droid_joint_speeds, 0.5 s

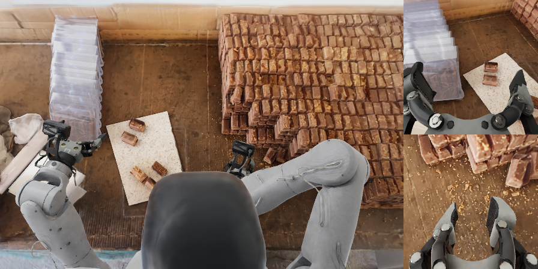R joints 27 -72 -49 -126 123 36 -81, 398 -159 64, 72 -25 -65, -33 -94 0, 46. L joints 82 -84 -123 -127 51 -32 -63, 460 341 227, 93 -26 -26, -27 -96 0, 121. Camera 66 -7 1112, 39 -1 -92, -1 -100 1

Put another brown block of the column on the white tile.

[0.17, -0.10, -0.29, -0.02, 0.15, -0.37, 0.10, 0.61, 0.00, 0.00, 0.00, 0.00, 0.00, 0.00, 0.00, 0.00]
